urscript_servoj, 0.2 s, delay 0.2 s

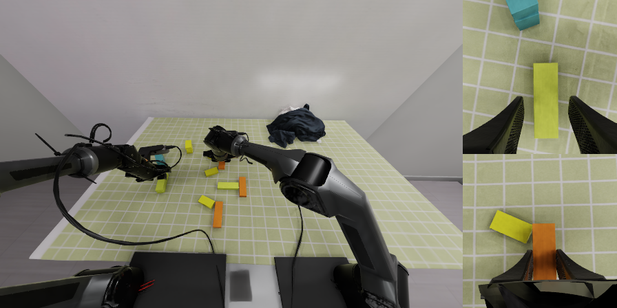R joints 49 136 -118 -23 62 60, 412 63 47, 42 -1 -91, -4 -100 -1, 28. L joints 5 88 -43 -2 29 -4, 311 317 57, 33 5 -94, 14 -99 0, 44. Camera 16 28 504, 68 -1 -73, -1 -100 1
servoj([0.8600, 2.3764, -2.0653, -0.4077, 1.0818, 1.0481]) # right
rq_move(184) # right
servoj([0.0947, 1.5352, -0.7518, -0.0289, 0.5129, -0.0772]) # left
rq_move(143) # left

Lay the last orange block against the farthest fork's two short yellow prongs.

servoj([0.8569, 2.3711, -2.0090, -0.4206, 1.0330, 1.0690]) # right
rq_move(255) # right
servoj([0.0912, 1.5620, -0.7277, -0.0331, 0.4597, -0.0804]) # left
rq_move(142) # left
